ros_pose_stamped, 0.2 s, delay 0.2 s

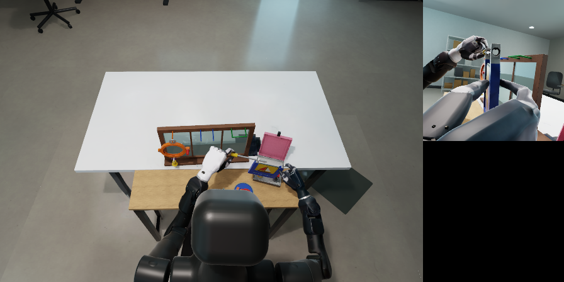R 447 -260 210, 23 90 37, 95 -29 13, 13, tips 1 94 166, 1 132 180, -12 97 120, -32 101 120, -51 103 118. L 473 -48 277, 54 -74 -40, 44 -15 88, 15, tips -13 112 155, -13 155 160, 5 116 106, 20 117 104, 41 119 104. Camera -81 41 1200, 56 1 -83, 3 -100 1
right_pose: {position: {x: 0.4467, y: -0.2596, z: 0.2097}, orientation: {x: -0.416, y: -0.375, z: -0.687, w: 0.462}}
right_gripper: {position: 0.0129}
right_thumb: {thumb_x: 0.0011, thumb_y: 0.0943, thumb_z: 0.1661}
right_index: {index_x: 0.0013, index_y: 0.1315, index_z: 0.1797}
right_middle: {middle_x: -0.0120, middle_y: 0.0967, middle_z: 0.1201}
right_ring: {ring_x: -0.0321, ring_y: 0.1008, ring_z: 0.1197}
right_little: {little_x: -0.0506, little_y: 0.1031, little_z: 0.1184}
left_pose: {position: {x: 0.4730, y: -0.0476, z: 0.2768}, orientation: {x: 0.751, y: 0.366, z: 0.098, w: 0.541}}
left_gripper: {position: 0.0153}
left_thumb: {thumb_x: -0.0130, thumb_y: 0.1124, thumb_z: 0.1545}
left_index: {index_x: -0.0132, index_y: 0.1548, index_z: 0.1602}
left_middle: {middle_x: 0.0048, middle_y: 0.1159, middle_z: 0.1064}
left_ring: {ring_x: 0.0202, ring_y: 0.1166, ring_z: 0.1036}
left_little: {little_x: 0.0411, little_y: 0.1192, little_z: 0.1044}

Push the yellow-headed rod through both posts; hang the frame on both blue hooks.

right_pose: {position: {x: 0.4468, y: -0.2598, z: 0.2096}, orientation: {x: -0.417, y: -0.374, z: -0.687, w: 0.462}}
right_gripper: {position: 0.0000}
right_index: {index_x: 0.0013, index_y: 0.1310, index_z: 0.1796}
left_pose: {position: {x: 0.4713, y: -0.0596, z: 0.2754}, orientation: {x: 0.751, y: 0.366, z: 0.096, w: 0.542}}
left_gripper: {position: 0.0000}
left_thumb: {thumb_x: -0.0130, thumb_y: 0.1123, thumb_z: 0.1546}
left_index: {index_x: -0.0132, index_y: 0.1545, index_z: 0.1602}
left_middle: {middle_x: 0.0047, middle_y: 0.1159, middle_z: 0.1062}
